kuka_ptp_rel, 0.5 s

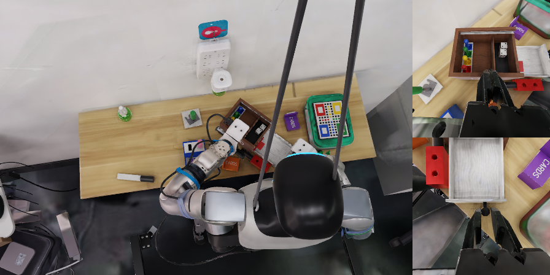R joints 6 -22 19 -8 -19 38 41, 191 -120 26, 32 42 -85, 79 -62 0, 14. L joints -15 42 -42 -13 -39 32 6, 255 70 86, 56 -46 -68, -63 -78 0, 0. Camera -71 178 1220, 27 0 -96, 0 -100 0

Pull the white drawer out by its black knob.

R: PTP_REL {A1 0.00, A2 0.01, A3 -0.02, A4 0.23, A5 0.03, A6 -0.21, A7 -0.08}
R: GRIP(0.0)
L: PTP_REL {A1 0.01, A2 0.01, A3 -0.01, A4 -0.08, A5 -0.03, A6 0.04, A7 0.06}
